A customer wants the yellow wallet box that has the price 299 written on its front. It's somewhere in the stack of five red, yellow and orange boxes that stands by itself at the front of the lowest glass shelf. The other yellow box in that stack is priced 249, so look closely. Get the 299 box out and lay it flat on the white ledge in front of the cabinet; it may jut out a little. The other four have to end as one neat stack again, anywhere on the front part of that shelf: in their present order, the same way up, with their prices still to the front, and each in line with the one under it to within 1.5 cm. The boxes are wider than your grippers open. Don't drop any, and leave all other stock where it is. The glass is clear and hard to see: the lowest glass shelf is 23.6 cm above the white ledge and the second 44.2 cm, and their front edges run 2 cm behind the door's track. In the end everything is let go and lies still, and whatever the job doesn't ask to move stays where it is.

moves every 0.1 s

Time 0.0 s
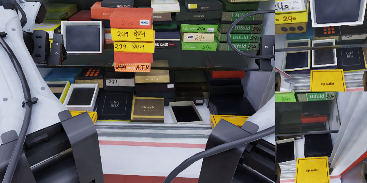C532 R575547360511553584599497489098 L439549373508554584599500490099

R496499501501499500479 L502499500501501500473
R492498502502498500479 L505498500502502499473
R480496504505494501488 L512496499505506498486
R470494505508492502500 L518493499507509497500
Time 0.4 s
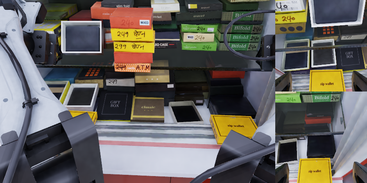C532 R572546361507551586600497494078 L440549373510553584599499489072

R461492506510490502500 L525490499511512496500
R459490507512490503500 L529486499513514495500
R467489507511494503500 L529486500513515495500
R473487508512498504500 L529484500513515495500
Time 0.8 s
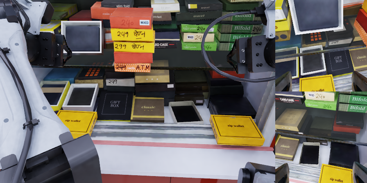C532 R554545362486543589599498516078 L447547373521545587597497477072

R476485510513500505500 L530483500514515495500
R478485510513501505500 L529483499514515495500
R480482512514502506500 L529482499514515495500
R478480513515502506500 L528481499514514495500
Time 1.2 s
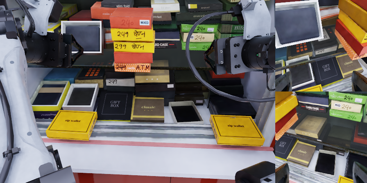C532 R542544363473537589596498529078 L454545373534536587594496465072

R477480513515501506500 L528482499514514495500
R473480513516499507500 L526480499515513495500
R471480515515498507500 L524479500515511494500
R469481514514496507500 L523480500515511495500
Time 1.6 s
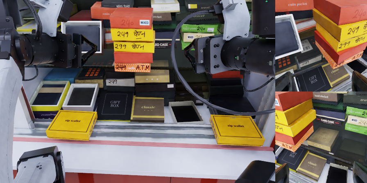C532 R531542365465525590593497537078 L464543372550525583586496450072

R465479513514494507500 L522479500515510495500
R462478512515492506500 L520478501516509495500
R462478510515491506500 L520478500515509494500
R463478509515490506500 L519478500515508494500
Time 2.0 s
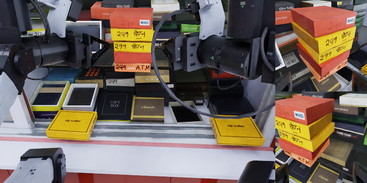C532 R517540369455514588589496546078 L473540372563513576577499436072

R466478507515490506500 L516478500515507495500
R469478504514490506500 L514479500514506495500
R474480501511491505500 L510481500512504496500
R478481499510492505500 L508483499510503496500
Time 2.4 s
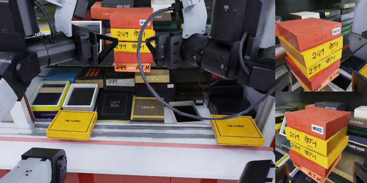C532 R509538371448506586585494552078 L478538372570505571571502430072

R481484499508493505500 L507485499509502497500
R484487498507494504500 L506488500508502497500
R485490498506494503500 L505490501506502497500
R487491498506494503500 L504491501506501497500
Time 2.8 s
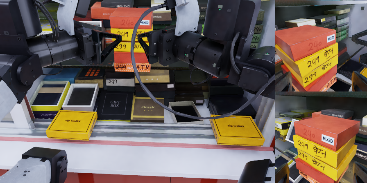C532 R504535372444500583583494555078 L480535372572500569569505428072

R490492498505495502500 L504492501505501498500
R490493498504495502500 L504493501504502498500
R490493498504496502500 L504493501504501498500
R491493498504496502500 L503495502503501498500
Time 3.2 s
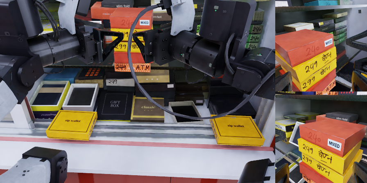C532 R502534372442497581581493558078 L481534371574497568568506427072

R494493497504497502500 L503496501503501498500
R496495496503497502500 L501497502
R497496496502498502500 L500497502
R498495496502498502500 L500497501
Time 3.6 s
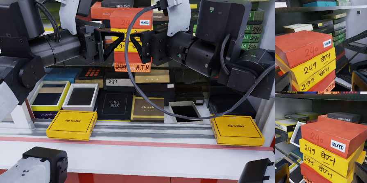C532 R500535372441497580580492559078 L482534372574495567567507426072

R498495496 L500497501
R499496497 L500497501
R500497497
R500498498
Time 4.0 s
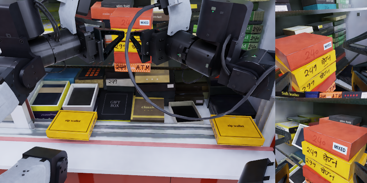C532 R500534372440495580580493560078 L482533372574494567567507426072

hold
hold
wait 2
R501497508500501500500 L502501509500502501500
R501492515501501501500 L505501517501504501500
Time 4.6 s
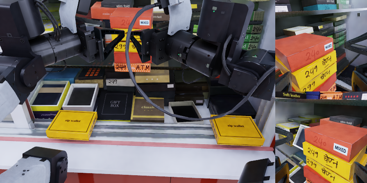C532 R499533372439495579579492560078 L482533373575494566567507426072

R502490524 L506500525502504501500
R504485529502501503500 L505496526503504500500
R504483528502500504500 L504491522505503500500
R504484525503499504500 L503488519506502500500
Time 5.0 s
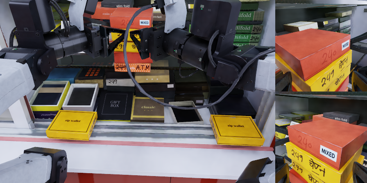C532 R500536381441498581581491559078 L483536384576497565565505424072

R504488517503499505500 L503492512506501499500
R502493511502500504500 L501495506505500499500
R500498506501500503500 L500497502505499499500
R501501506 L500500500503499500500
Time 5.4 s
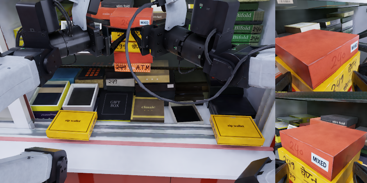C532 R500535384441495580580492559078 L484536387576495565565507424072

R501506506499501502495 L501502500502499500495
R501509506499501501495 L501503500502499500495
R500510506499502501495 L502505500502499500495
R501507505 L502503500
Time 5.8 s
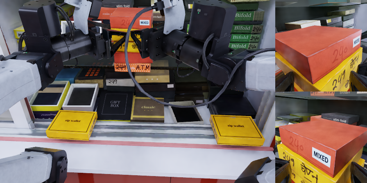C532 R499537385440495580580492559072 L484538387576495565566506425067

R501506504499501500500 L501502499
R500509504 L500501499502500500500
R500509504 L500501499
R500509503
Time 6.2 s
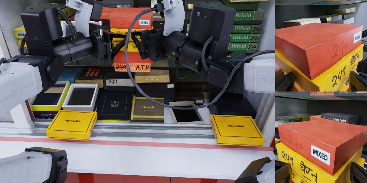C532 R499537385441494580580492559071 L485540388575495566566506425066

R501507504 L500498498
R501506503 L500498498
R501505503 L500498498
R501505503 L500498498
R501505503 L500498498
R500505503 L500498498
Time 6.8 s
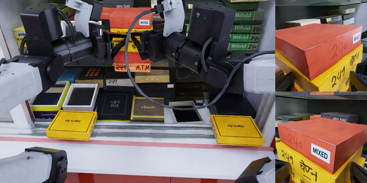C532 R499538385441494580580492559071 L484540387575495566566507425066

R500505502
R500504502
R500503501
R500501500
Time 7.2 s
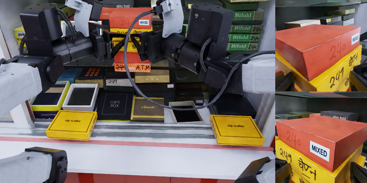C532 R499539385441495581581492559071 L484539387575494566566507425066

hold
R493499498499494500500 L506498497500504500500
R486498496499489500500 L511496495501507501500
R481499493498487500495 L514497492500509501495
R479499490499486499495 L514497490500510501495
R480500489499487499495 L513498489500511501495
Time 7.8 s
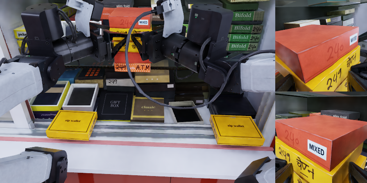C532 R499539386440495580580493560068 L485539388576494565565507425062

R480500488499487499495 L514498488500511501495
R480495487499487499495 L514492487500511501495
R480491487499487498495 L514487485501511501495
R480485485500488498495 L514482483501512501495
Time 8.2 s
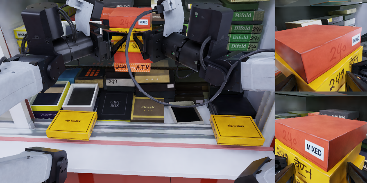C532 R500539387440496580580493559062 L485539388575495566567507426056

R481480483501488499495 L514478481502512501495
R481475480503489500495 L514474477504513500495
R481470477504489502495 L513470474506513500495
R481473478505488502495 L513473475507513500495
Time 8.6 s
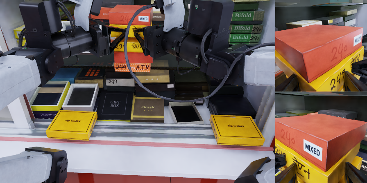C532 R500537386442498581581493558058 L484536388574496567567506426053

R481476480505488502500 L514477477506513500508
R480480482505487501508 L514482479505513500500
R480482483504488501500 L514482479506513500500
R481482483504488501500 L514482479506513500500
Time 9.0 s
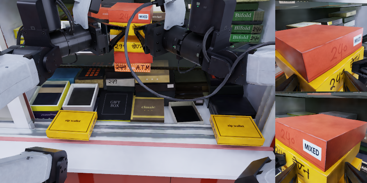C532 R500536386442498581581494558057 L484536387574496567567506426052

R481481483504488501500 L514482479506513500500
R480482483505488501500 L514482479506513500500
R480481483505488501500 L514481479506513500500
R480481483505487502500 L514481479506513500500
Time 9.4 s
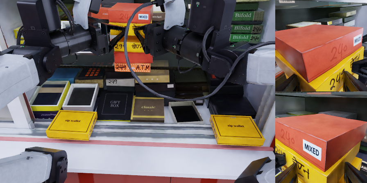C532 R500536386442498581581494558057 L484536387574496567567506426052

R481478479508483501500 L516476480509510499500
R482475475511479501500 L518470482512507498500
R492482471508478500500 L528472483510506499500
R499491468504478499500 L537476484508506500500
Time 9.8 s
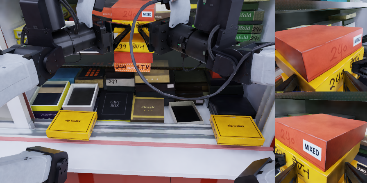C532 R504534385441496580580493559057 L488533386573494568568508427052

R506494465502478499500 L545476483507507499500
R508496464501477498500 L548475483507507497500
R502497465501476498500 L543475485507506496500
R501496465501475499500 L544475485507507496500
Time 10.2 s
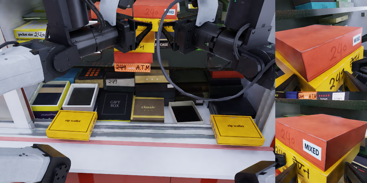C532 R515532383442495581581492558057 L500532384575494566566509426052

R502495465503475499500 L546476485507507495500
R504493464504474499500 L550477485506508495500
R505492464505474498500 L552479485506508495500
R504488464507474496500 L552479484505509495500
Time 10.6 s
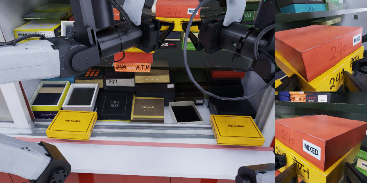C532 R531531381443494582582493557057 L515532383576493564565509424052

R502486464508474496500 L551479483505509495500
R503488467509476494500 L551480482505510495500
R504489470510477492500 L552481482505511494500
R498490472510477491500 L548483482505511495500
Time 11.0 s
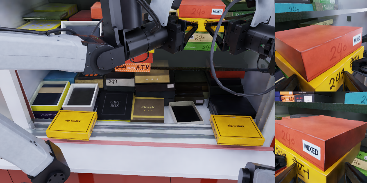C532 R544532381445493583583493555057 L529532383577492563563509423052

R493499476510478491500 L541495483505511495500
R489509479510479490500 L537508483504511496500
R490518482509482490500 L536518483504512497500
R485513482508482490500 L531514482504512496500
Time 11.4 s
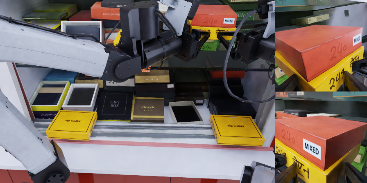C532 R551537382445492583583491555057 L535537384577492563563509423052

R481515484508483491500 L525517481504513497500
R478519487508485492500 L520519480504515496500
R477514486507485492500 L518515480504515497500
R477515488506485492500 L519516480504515497500
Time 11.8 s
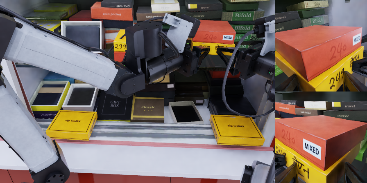C532 R553548383444493583583493555057 L537548385577493563563509423052

R477511488507485492500 L518512480504516497500
R476507487508485492500 L518508479504516497500
R476507487507486493500 L518508479503516498500
R476504486507486492500 L517505478503515498500
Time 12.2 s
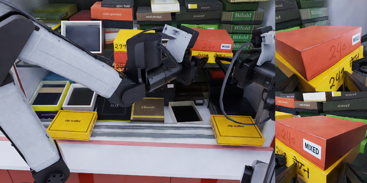C532 R554554384444494583583493555057 L538554386578494563563510423052

R476500486507486492500 L517502478503515497500
R476502487506485493500 L517504478503515498500
R476502487506485494500 L517504478503515498500
R476502487505485494500 L517504478502515499500
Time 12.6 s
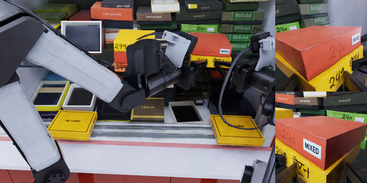C532 R554558384444494583583494556057 L538558386578494563563510423052

R476500486505486494500 L517503478502515499500
R476497487504486494500 L517502478502515499500
R476498487504486494500 L518503478501515500500
R476499487503485495500 L518505479501515501500
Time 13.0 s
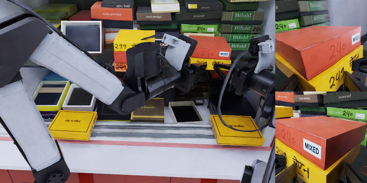C532 R554559384444494583583494556057 L538559386578494562563510423052

R476500487503485495500 L518506478500515501500
R476500487503485495500 L518506478500515501500
R476499487503486495500 L518505478500515501500
R476499487503486495500 L518505478500515501500
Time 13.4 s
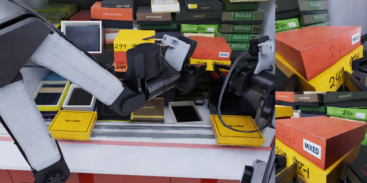C532 R554560384444494583583494556057 L538560386578494562563510423052

R476499487503485495500 L518504478500515501500
R476499487503485496500 L518504479500515501500
R476498487503485496500 L518504478500515501500
R476498487503486495500 L518504478500515501500
R476498487502486496500 L518504478500515501500
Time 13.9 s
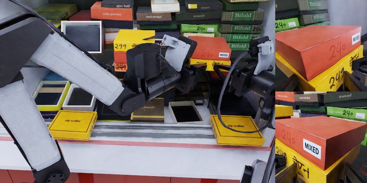C532 R554560384444494583583493556057 L538560386578494562563510423052

R476498487502486496500 L518504478500515501500
R482498491502489497514 L513504485500511501514
R488497494501493498508 L509504492499507501508
R495492495502495497509 L501503498499503502508
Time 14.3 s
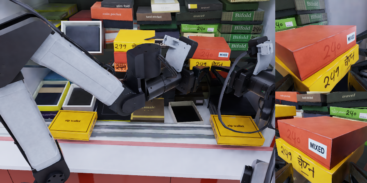C532 R553560383442494581582493557068 L538560385579494561561510421063

R502488498503498498500 L494501503498499502500
R501493491500497499500 L492501500498498502500
R500497487498498501500 L491501495498496501500
R499496477498500501500 L490502484498496502500
